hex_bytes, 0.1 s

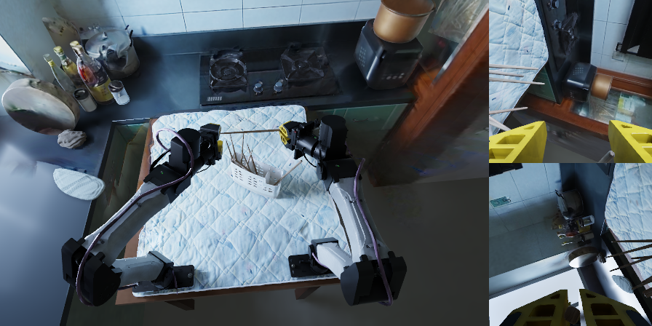R 100 614 526, -62 26 74, 1 95 -32, 7. L -97 630 518, 40 32 86, -1 -93 36, 44. Camera 958, -2 83 55, 100 3 0

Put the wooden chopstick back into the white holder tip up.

7FD8078047FC7F880CFFF8028247F57E3804803FFF
